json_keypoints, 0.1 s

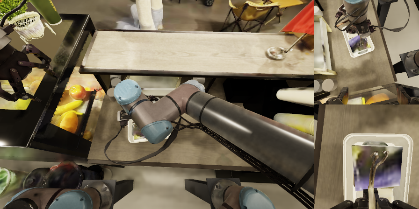R 318 60 133, 1 -14 -99, 99 12 0, 11. L 339 346 418, -8 -28 -96, -96 26 0, 83. Camera 109 21 747, 46 -1 -89, -1 -100 0
{"right": {"points": [316.4, 77.2, 252.0, 302.8, 58.1, 133.3, 333.3, 61.9, 133.2]}, "left": {"points": [347.7, 380.1, 532.9, 289.0, 360.0, 418.0, 388.2, 332.8, 418.1]}}

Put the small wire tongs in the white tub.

{"right": {"points": [316.5, 77.1, 244.4, 308.3, 58.9, 125.7, 328.2, 61.3, 125.6]}, "left": {"points": [347.7, 379.9, 532.8, 289.0, 359.8, 417.9, 388.1, 332.7, 418.0]}}
